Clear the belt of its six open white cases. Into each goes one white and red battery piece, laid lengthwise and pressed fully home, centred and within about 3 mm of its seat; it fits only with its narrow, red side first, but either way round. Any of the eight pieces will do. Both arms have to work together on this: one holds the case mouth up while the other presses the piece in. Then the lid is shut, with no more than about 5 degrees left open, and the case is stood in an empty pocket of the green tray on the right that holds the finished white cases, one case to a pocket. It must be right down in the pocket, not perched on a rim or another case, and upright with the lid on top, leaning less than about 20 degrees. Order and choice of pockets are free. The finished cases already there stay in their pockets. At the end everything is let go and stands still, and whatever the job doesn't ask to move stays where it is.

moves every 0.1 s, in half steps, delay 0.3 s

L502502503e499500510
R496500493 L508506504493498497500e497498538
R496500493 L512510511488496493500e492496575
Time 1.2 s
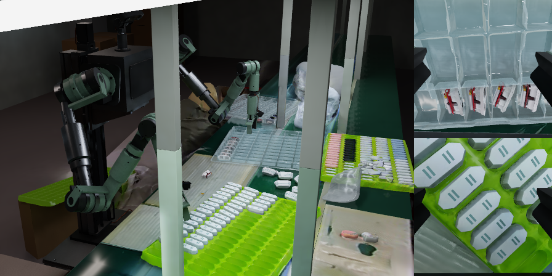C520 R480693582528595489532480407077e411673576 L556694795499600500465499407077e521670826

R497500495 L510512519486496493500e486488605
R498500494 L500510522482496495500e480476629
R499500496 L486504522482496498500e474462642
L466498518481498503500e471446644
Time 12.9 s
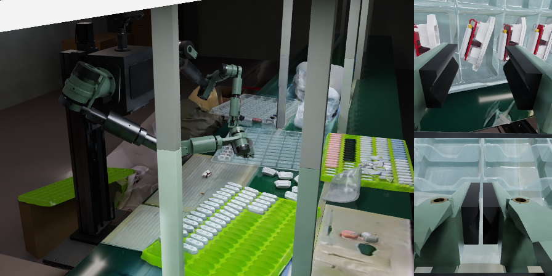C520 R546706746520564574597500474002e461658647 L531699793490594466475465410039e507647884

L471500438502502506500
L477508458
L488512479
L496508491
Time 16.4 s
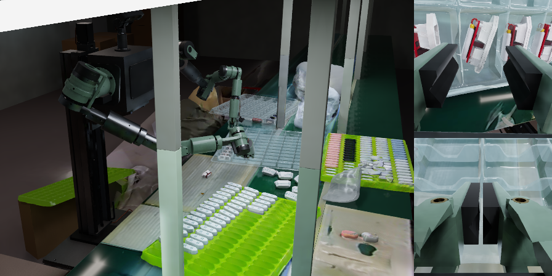C520 R546706746520564574597500474002e461658647 L531703794491594467475466409039e504648887

L501508504
L502502506
L500498507
L500494507
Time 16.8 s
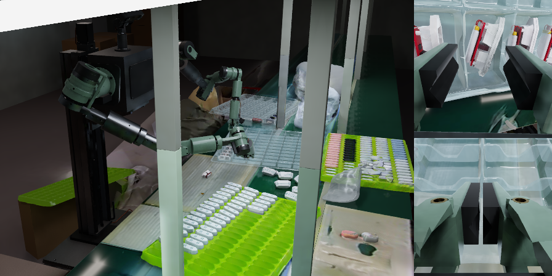C520 R546706746520564574597500474002e461658647 L531705795491594468475467409039e504648887

L502492506
L503492508
L503494508
L502494511
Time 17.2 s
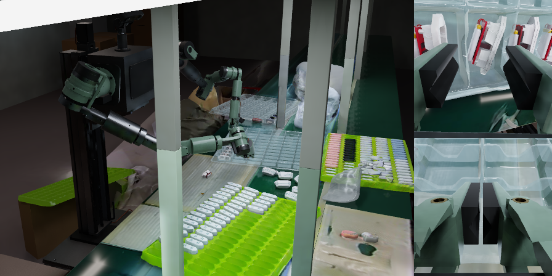C520 R546706746520564574597500474002e461658647 L531704796491594467475466409039e503647888

L503496512
L503496512
L502498511
L501498509
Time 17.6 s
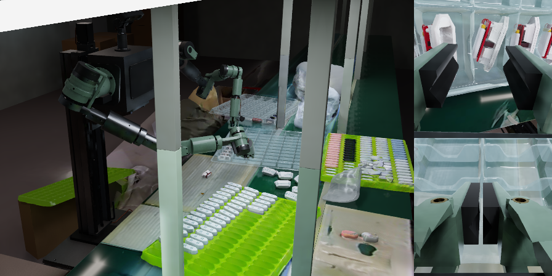C520 R546706746520564574597500474002e461658647 L532702798491594467475466409039e503646889

L501496504
L501492502
L500482493
L502472484
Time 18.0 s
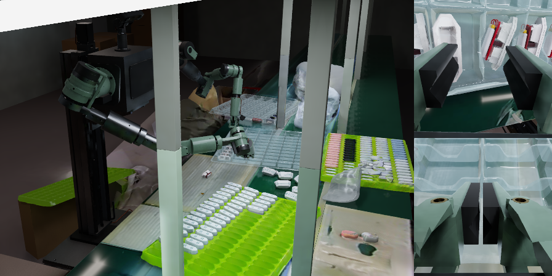C520 R546706746520564574597500474002e461658647 L533702800491594468475467409039e503645890

L498476451499502503500
L495482420502504506500
L483490416501504504500
L474498421499504503500
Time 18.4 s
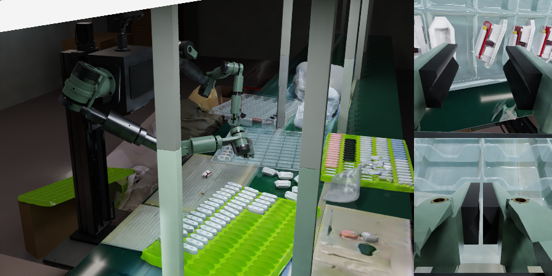C520 R546706746520564574597500474002e461658647 L532698796490594469475467409039e508645886

L479508447
L488514472
L495510489
L498502497
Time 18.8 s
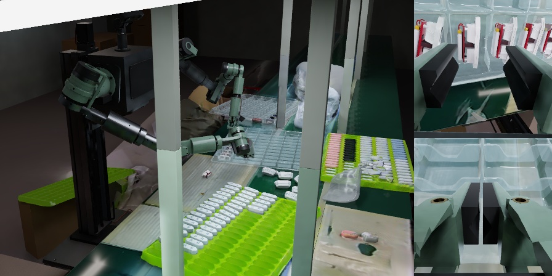C520 R546706746520564574597500474002e461658647 L528698780486594469474466409039e518650874

hold
hold
L494502487498500501500
L489506476497498502500
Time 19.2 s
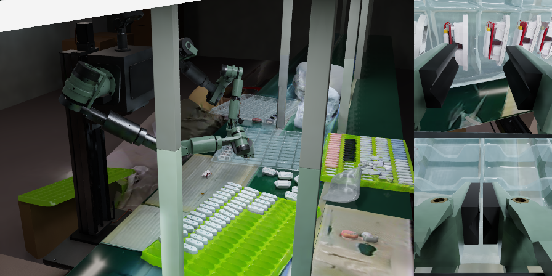C520 R546706746520564574597500474002e461658647 L527699779486594469474467409039e518652871

L483510468495498503500
L480512463492500503500
L488510479
L497510495
L499508503
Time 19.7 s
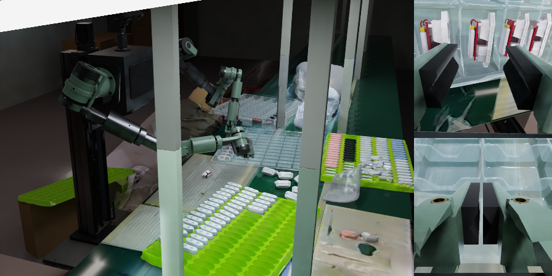C520 R546706746520564574597500474002e461658647 L524701772485593465476462411039e517654869

L501504504
hold
hold
hold
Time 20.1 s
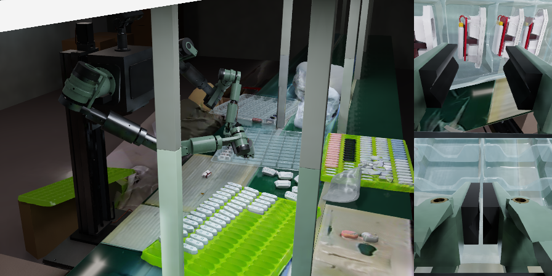C520 R546706746520564574597500474002e461658647 L523702772484592465475462411039e516656868

hold
L499502503
L501506504
L501508504
L501508504
L503506508
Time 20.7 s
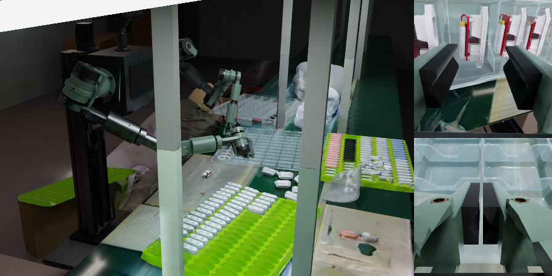C520 R546706746520564574597500474002e461658647 L523702772484592465475462411039e515656869

L507506510504502499500
L508508509508500497500
L507508507508500497500
L506502508
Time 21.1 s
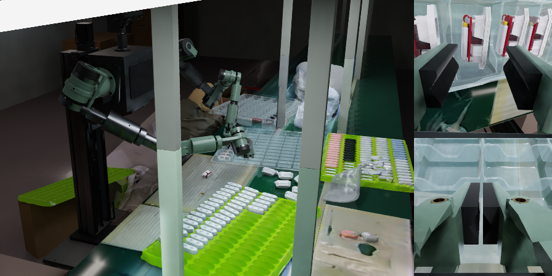C520 R546706746520564574597500474002e461658647 L524703773484592465475461411039e515656870

L507498510
L507498510e496504498
L502494506e498506497
L502492506
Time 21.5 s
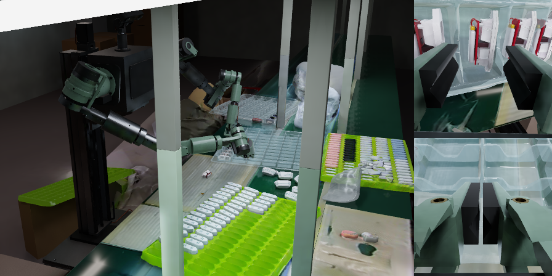C520 R546706746520564574597500474002e461658647 L525704774485593468474465410039e516655869

L503492508
L502494511
L502496511
L502498511
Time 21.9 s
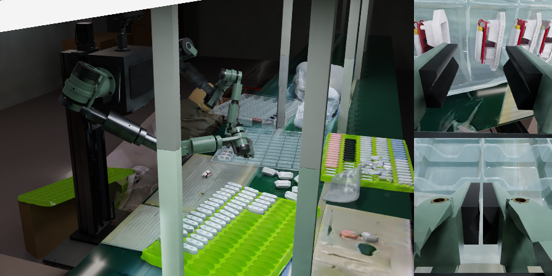C520 R546706746520564574597500474002e461658647 L526703776485594468474465410039e516655869

L502498511
L503498508
L503498508
L502494506
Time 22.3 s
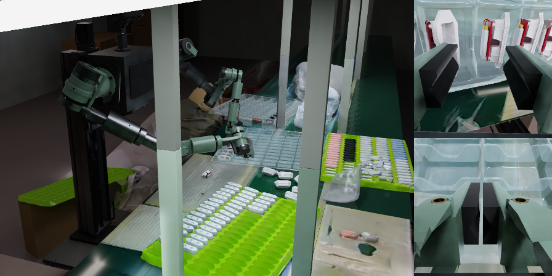C520 R546706746520564574597500474002e461658647 L526702778485594468474465410039e516654871

L499490503
L504478488
L512468475e532502462
L500476457e531512446
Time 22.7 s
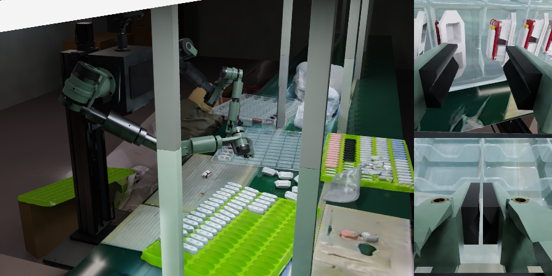C520 R546706746520564574597500474002e461658647 L527701779485594469475466410039e517653870

L484490439
L482504454
L486514476
L493510490
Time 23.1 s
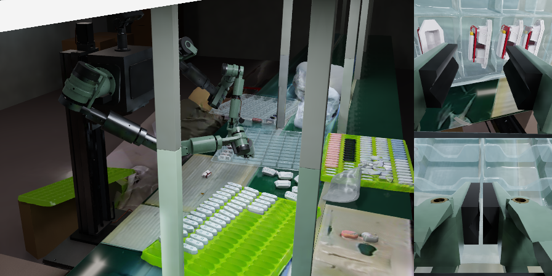C520 R546706746520564574597500474002e461658647 L526696771485594469475466409039e521655864

L498502497
hold
hold
L488504482486498504500
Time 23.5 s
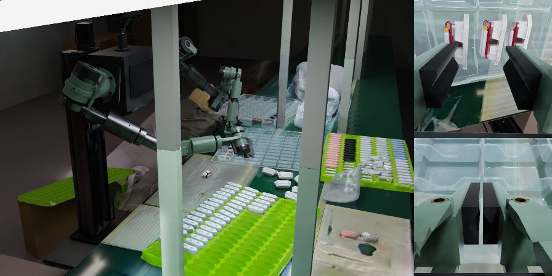C520 R546706746520564574597500474002e461658647 L524698768485594469474466409039e520658860

L477508465471498507500
L477514472476498507500
L482518481484498505500
L491512494492500503500
L499506506
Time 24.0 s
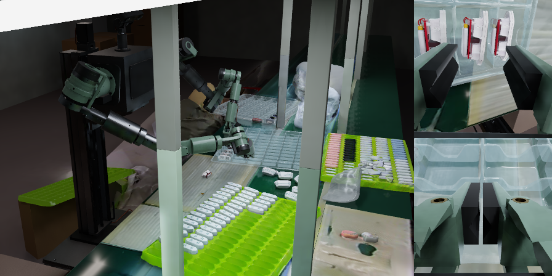C520 R546706746520564574597500474002e461658647 L521700763482588456477452415039e514661863

L502502506
hold
hold
hold
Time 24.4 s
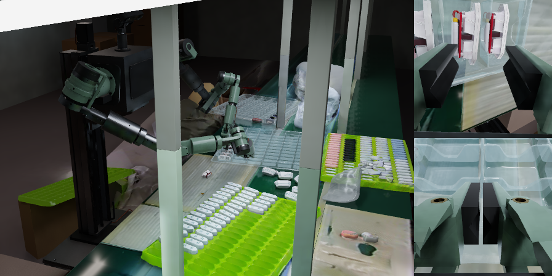C520 R546706746520564574597500474002e461658647 L520701762482586452477449417039e509663866

hold
L500504500
L500508500
L501508504
L503506508
L504508507512500497500
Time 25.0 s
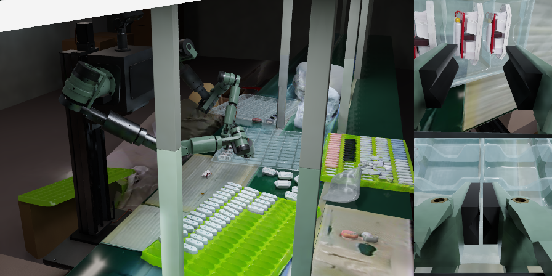C520 R546706746520564574597500474002e461658647 L520701762482586452477449417039e509662866

L503508505521500496500
L508510504524502493500
L508508502525502491500
L506502501513500494500
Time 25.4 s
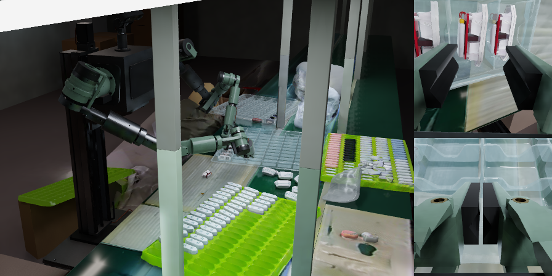C520 R546706746520564574597500474002e461658647 L521703763483589458476455414039e512662863

L504500499
hold
hold
hold
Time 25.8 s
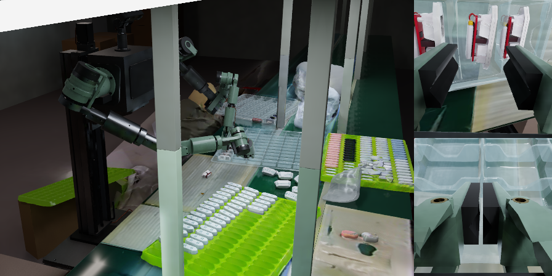C520 R546706746520564574597500474002e461658647 L521704763486594468475465410039e519661856

L505502504
L506504506
L507504507
L507502510502502499500
L506496508
L504494507
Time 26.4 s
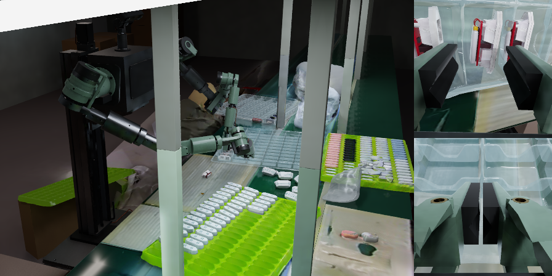C520 R546706746520564574597500474002e461658647 L522705764486594468475466409039e519661857

L503494508
L503492508
L504492509e496504501
L505494511e494506502
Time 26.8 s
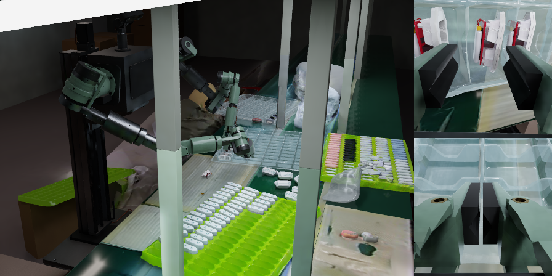C520 R546706746520564574597500474002e461658647 L523703765486594468474466410039e519660858

L502496511
L502498511
L502498511
L502498511
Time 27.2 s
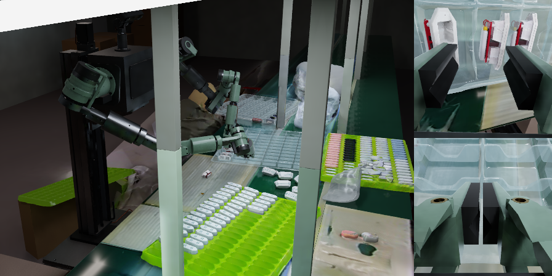C520 R546706746520564574597500474002e461658647 L524702767486594469474466409039e518660859

L502496506
L501492502
L503480493
L506470487
